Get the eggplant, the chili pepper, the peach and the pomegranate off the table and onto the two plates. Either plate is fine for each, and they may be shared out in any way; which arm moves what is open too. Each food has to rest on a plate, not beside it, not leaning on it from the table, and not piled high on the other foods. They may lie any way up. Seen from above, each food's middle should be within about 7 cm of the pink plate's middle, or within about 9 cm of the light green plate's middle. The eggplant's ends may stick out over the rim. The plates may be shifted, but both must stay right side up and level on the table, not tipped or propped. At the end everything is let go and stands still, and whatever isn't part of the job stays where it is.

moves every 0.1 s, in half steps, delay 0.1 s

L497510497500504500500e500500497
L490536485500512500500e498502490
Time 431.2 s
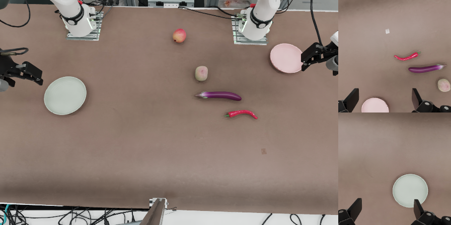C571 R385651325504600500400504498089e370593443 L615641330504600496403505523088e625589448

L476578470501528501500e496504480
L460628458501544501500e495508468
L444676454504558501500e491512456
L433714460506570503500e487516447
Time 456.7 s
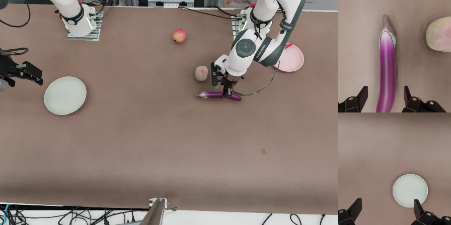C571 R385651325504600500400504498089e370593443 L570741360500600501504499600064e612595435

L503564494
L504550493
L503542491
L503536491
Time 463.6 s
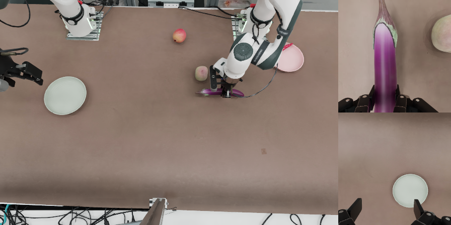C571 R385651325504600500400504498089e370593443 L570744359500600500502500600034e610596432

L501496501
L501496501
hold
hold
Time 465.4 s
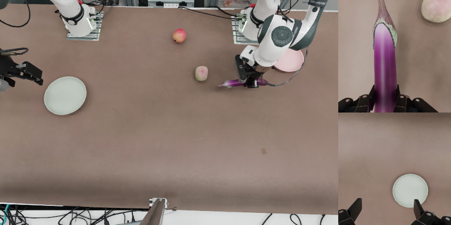C571 R385651325504600500400504498089e370593443 L596725365498600503488496599034e624588453

L583478528500482503490
L583480525500482503490
L584484527500480503490
L584486527500480500490
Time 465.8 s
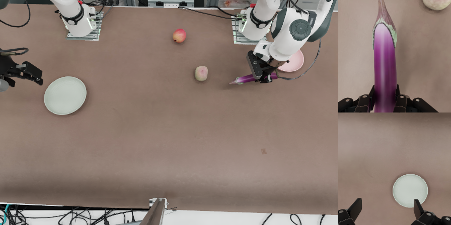C571 R385651325504600500400504498089e370593443 L608723370497600505478495597034e628587462

L586490528500480500490
L587492529500482500490
L589496531500482500490
L590498529500482497490
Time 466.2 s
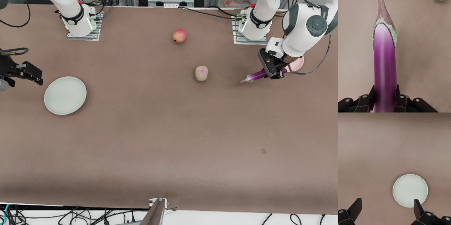C571 R385651325504600500400504498089e370593443 L620722375494600506468492594034e630587468

L590500532500484497490
L592502533500484494490
L593504535500484494490
L595504536500484494490
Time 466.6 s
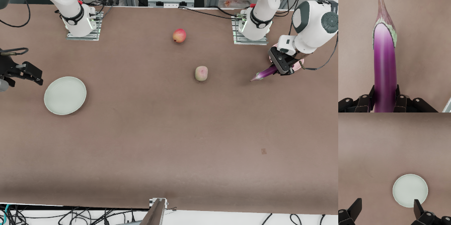C571 R385651325504600500400504498089e370593443 L632724381492599507459490591034e632587472

L593504538500484494490
L594504540500486494490
L592504542500486494490
L591504543500486494490
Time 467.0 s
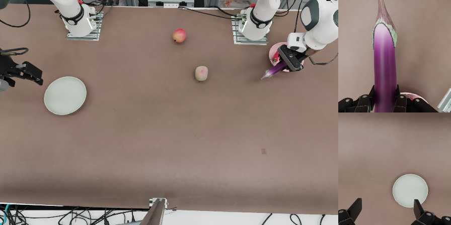C571 R385651325504600500400504498089e370593443 L643726387491599508451489586034e633588476

L589506545500486494490
L589506545500488494490
L588510546500488494490
L588512549500490494490
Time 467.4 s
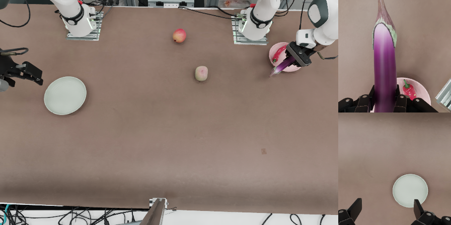C571 R385651325504600500400504498089e370593443 L654728395490599509444487582034e633588478

L587520551498490493490
L585526549498490493490
L580536547498494493490
L572542543498498493490
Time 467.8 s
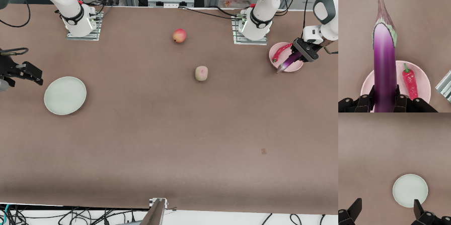C571 R385651325504600500400504498089e370593443 L665731403489599509439486578034e633588480

L559538530500500492490
L552542521503502491490
L544544514503502491490
L544544511503502491490
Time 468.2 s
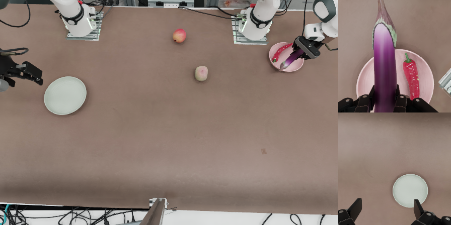C571 R385651325504600500400504498089e370593443 L669735408489599507438488577034e633588478

L541544511503502491490
L541538511504504493490
L539530508504504493490
L534526504503504491490
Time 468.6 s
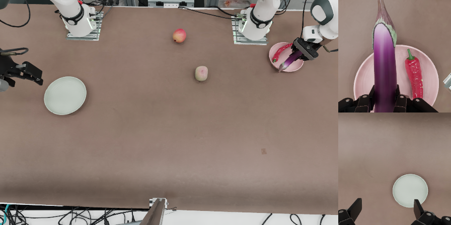C571 R385651325504600500400504498089e370593443 L671740410489599507438488577034e635588473

L533524500503502491490
L531526499501502493490
L530528500501502493490
L527524500503502494490
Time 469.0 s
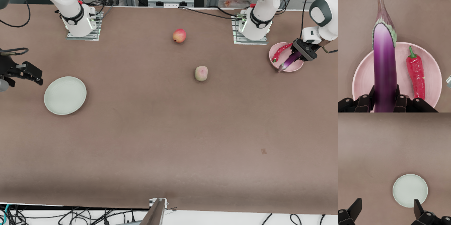C571 R385651325504600500400504498089e370593443 L672742410490599507438488577034e637588469

L525518499503502494490
L523514496503502494490
L522508493500502494490
L524508492500502494490
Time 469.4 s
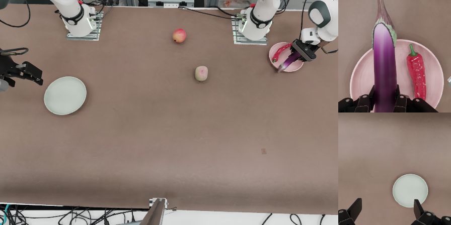C571 R385651325504600500400504498089e370593443 L673744411490599508438487577034e637588466

L522508493
L522508493
L522508493
L522508493
L522508493
L521508495
L520508496
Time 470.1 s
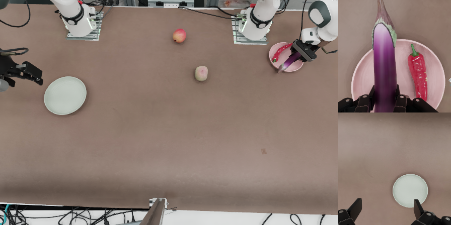C571 R385651325504600500400504498089e370593443 L673744411490599507437488577034e638588466

L515506495
L514502494
L512500492
L514500494
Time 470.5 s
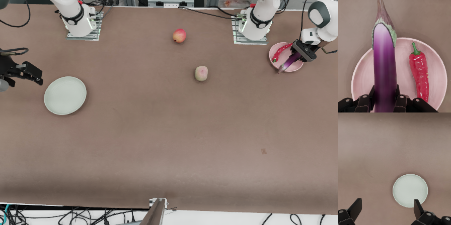C571 R385651325504600500400504498089e370593443 L674745411491599507437489577034e638588465

L514500494
L513500495
L513500495
L513500495
L513500495
L513500495
L511500494
L507500495
L504502496
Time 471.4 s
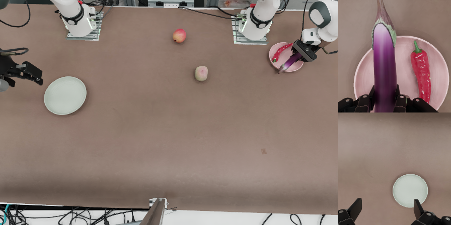C571 R385651325504600500400504498089e370593443 L675745411492599507439489578034e638588465

hold
hold
hold
hold
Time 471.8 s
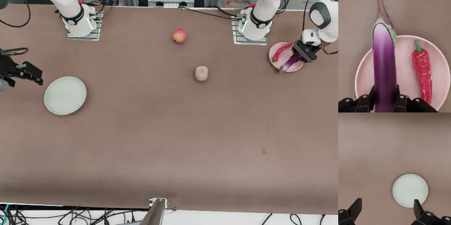C571 R385651325504600500400504498089e370593443 L676745410492599508439489578034e639588464

hold
hold
hold
hold
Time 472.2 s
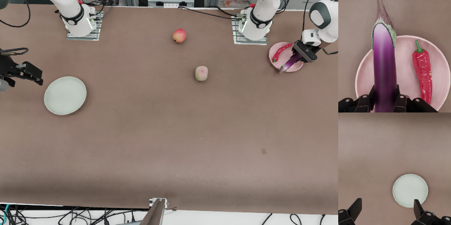C571 R385651325504600500400504498089e370593443 L676745410492599508438489578034e639588464

hold
hold
L500498500500500500526
L500498500500500500526
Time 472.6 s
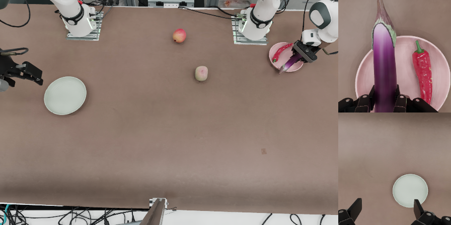C571 R385651325504600500400504498089e370593443 L676745410492599508438489578034e639588464

L500498500500500500526
L499496501500500500519
L499482501500500500506
L499466501
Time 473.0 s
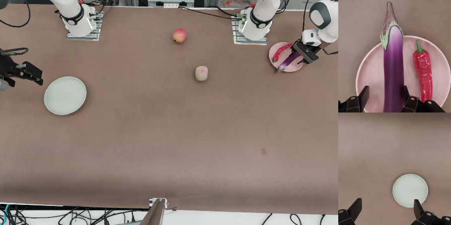C571 R385651325504600500400504498089e370593443 L676745410493599508438489578060e638588465

L499434501
L496404502
L493366499
L490338502493500502500
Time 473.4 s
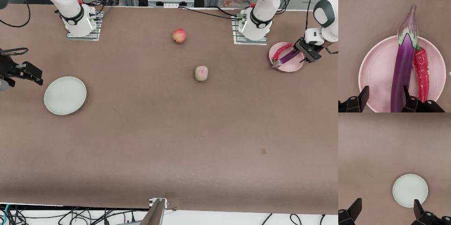C571 R385651325504600500400504498089e370593443 L677739410493599511438487577060e637588470

L492358506492500500500
L492390509492500500500
L491438513494500500500
L491472513
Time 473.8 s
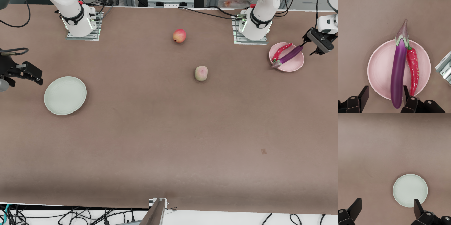C571 R385651325504600500400504498089e370593443 L677720409492599508438489577060e630591490

L492490512
L492496512
L492496512
L492496512
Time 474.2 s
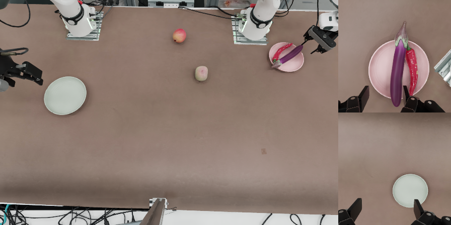C571 R385651325504600500400504498089e370593443 L676719409492599508438489578060e629592493

L493496510
L495496509
L495496506
L493496502
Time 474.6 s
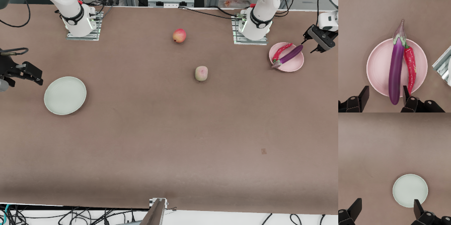C571 R385651325504600500400504498089e370593443 L676719410493599510438488577060e628592493

L492496500
L493496499
L493496499
L493494499
L493494499
L493494499
L493496499
L493496499
L493496499
L493496499
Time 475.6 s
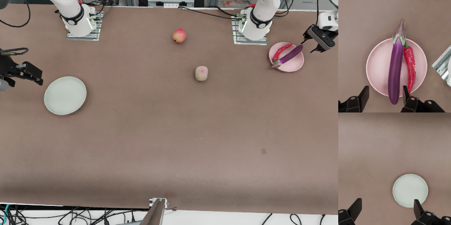C571 R385651325504600500400504498089e370593443 L676719410493599510438488577060e628592493

L494496500
L494498500
L496498499
R514506497e504502496
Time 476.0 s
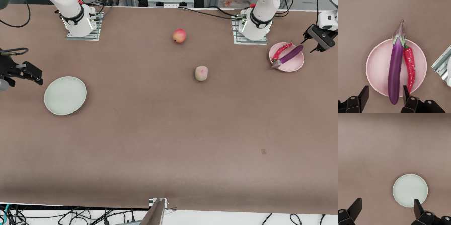C571 R385651325504600500400504498089e370593443 L676718410493599509438489578060e627592494

R555522485e515508484
R618550470499500501500e533518465
R697584459e557532444
R772620457496502502500e584548428
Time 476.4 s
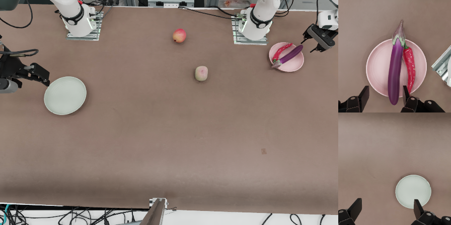C571 R393653324504600500400504498089e372594441 L676718410493599509438489578060e627592495

R717598466e571542438
R750616484e588554437
R786632512496502502500e608566442
R720598510494502500500e586554457
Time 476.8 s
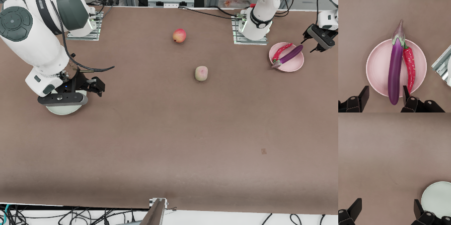C571 R437673322504600499400504498089e385601433 L676718410493599509438489578060e627592495

R775626548494500500500e611568466
R681586531e578550477
R735614573494502500500e603566486
R781644624494502497500e625582501
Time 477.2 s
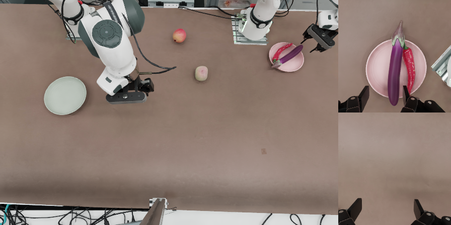C571 R470688331505600498400505497089e398608430 L676718410492599509438488578060e627592495

R723616603493502499500e601568503
R745640648494500497500e617582518
R653592590e577560511
R670606625e584570524
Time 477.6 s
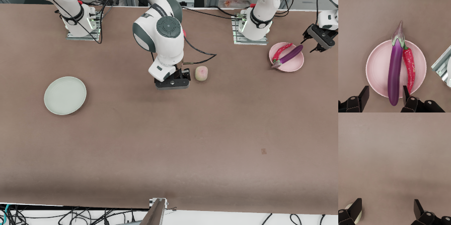C571 R507708353507600497400507497089e413617432 L675718410492599508438488578060e627592495

R676618658497502497500e589578536
R638592622e570564530
R632598637496500496500e571566538
R608586619e558558535
